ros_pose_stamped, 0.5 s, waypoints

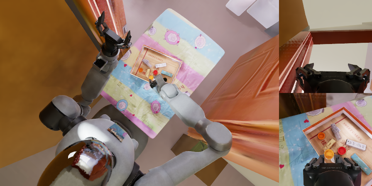R 434 70 69, 17 47 -87, 94 -33 0, 29. L 376 234 747, 30 -7 95, 8 -99 -10, 102. Camera 200 -11 1329, 8 6 -99, 65 -76 1
right_pose: {position: {x: 0.4344, y: 0.0701, z: 0.0695}, orientation: {x: -0.790, y: -0.558, z: -0.209, w: 0.147}}
right_gripper: {position: 0.0286}
left_pose: {position: {x: 0.3759, y: 0.2342, z: 0.7467}, orientation: {x: -0.149, y: 0.042, z: -0.987, w: 0.045}}
left_gripper: {position: 0.1018}

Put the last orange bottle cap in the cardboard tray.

right_pose: {position: {x: 0.5339, y: 0.1134, z: 0.0632}, orientation: {x: -0.827, y: -0.500, z: -0.220, w: 0.135}}
right_gripper: {position: 0.0000}
left_pose: {position: {x: 0.3758, y: 0.2342, z: 0.7470}, orientation: {x: -0.149, y: 0.043, z: -0.987, w: 0.045}}
